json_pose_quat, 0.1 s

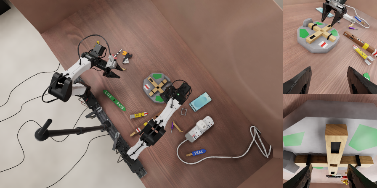R 427 -43 68, -4 49 -87, -100 -9 0, 46. L 255 199 154, 48 -80 -37, -77 -58 26, 50. Camera 181 -132 1406, 8 12 -99, 81 -58 0
{"right": {"position": [0.427, -0.043, 0.068], "rotation": [0.174, -0.713, 0.653, 0.187], "gripper": 0.046}, "left": {"position": [0.255, 0.199, 0.154], "rotation": [0.344, 0.769, -0.302, 0.446], "gripper": 0.050}}

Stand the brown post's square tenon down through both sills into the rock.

{"right": {"position": [0.419, -0.058, 0.097], "rotation": [0.178, -0.734, 0.631, 0.177]}, "left": {"position": [0.255, 0.199, 0.155], "rotation": [0.344, 0.769, -0.302, 0.447]}}
